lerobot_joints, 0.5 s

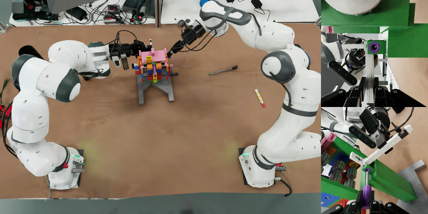R joints 0 46 32 -80 42 104 -63, 532 -49 247, -49 76 -41, 70 7 -71, 15. L joints -47 32 26 -113 -122 100 -129, 577 58 246, 11 -99 -4, -1 4 -100, 14. Camera -177 3 1172, 39 0 -92, -1 -100 0
{"right_j1.pos": -0.4, "right_j2.pos": 46.0, "right_j3.pos": 32.3, "right_j4.pos": -80.2, "right_j5.pos": 42.5, "right_j6.pos": 104.2, "right_j7.pos": -62.6, "right_grip.pos": 18, "left_j1.pos": -46.9, "left_j2.pos": 32.3, "left_j3.pos": 25.6, "left_j4.pos": -112.8, "left_j5.pos": -121.5, "left_j6.pos": 100.3, "left_j7.pos": -129.4, "left_grip.pos": 16}

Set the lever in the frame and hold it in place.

{"right_j1.pos": -0.4, "right_j2.pos": 46.0, "right_j3.pos": 32.3, "right_j4.pos": -80.2, "right_j5.pos": 42.5, "right_j6.pos": 104.2, "right_j7.pos": -62.6, "right_grip.pos": 0, "left_j1.pos": -46.8, "left_j2.pos": 32.6, "left_j3.pos": 25.4, "left_j4.pos": -112.6, "left_j5.pos": -122.3, "left_j6.pos": 99.6, "left_j7.pos": -129.1, "left_grip.pos": 0}
